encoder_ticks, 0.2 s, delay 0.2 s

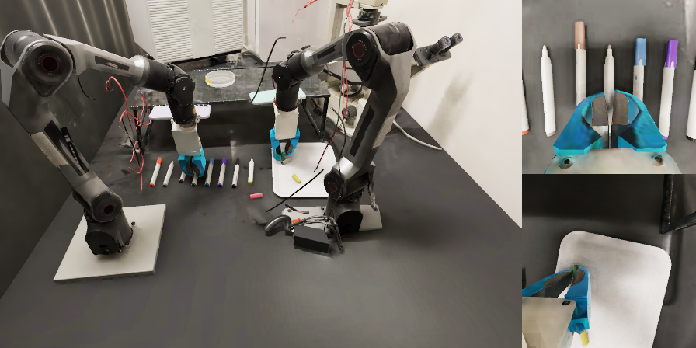R joints 30 82 -45 -12 44 168, 277 -171 17, 28 -3 -96, -3 -100 2, 9. L joints -47 84 -48 12 50 83, 221 95 13, 24 -2 -97, -10 -100 0, 10. Camera -499 -22 569, 78 -8 -62, -11 -99 -1
2394,2978,1531,1910,2550,3957,9,1508,3002,1499,2185,2617,2987,10

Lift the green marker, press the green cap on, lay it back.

2388,2936,1493,1961,2624,3817,0,1518,2967,1463,2158,2684,3033,0
